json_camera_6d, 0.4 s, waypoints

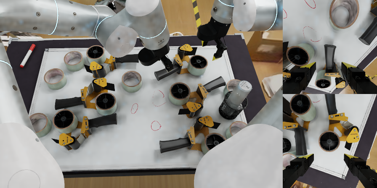R 296 -183 1014, -3 55 83, -34 -79 51, 87. L 94 -122 967, 26 36 90, -50 -74 44, 68. Camera 894, 0 -51 -86
{"right": {"position": [0.296, -0.183, 1.014], "rotation": [-0.939, 0.271, -0.210, -0.342, -0.789, 0.510], "gripper": 0.087}, "left": {"position": [0.094, -0.122, 0.967], "rotation": [-0.822, 0.569, 0.016, -0.504, -0.741, 0.443], "gripper": 0.068}}

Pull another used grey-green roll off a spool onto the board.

{"right": {"position": [0.296, -0.177, 1.027], "rotation": [-0.944, 0.262, -0.203, -0.330, -0.794, 0.510], "gripper": 0.087}, "left": {"position": [0.094, -0.117, 0.980], "rotation": [-0.822, 0.569, 0.015, -0.505, -0.742, 0.442], "gripper": 0.066}}
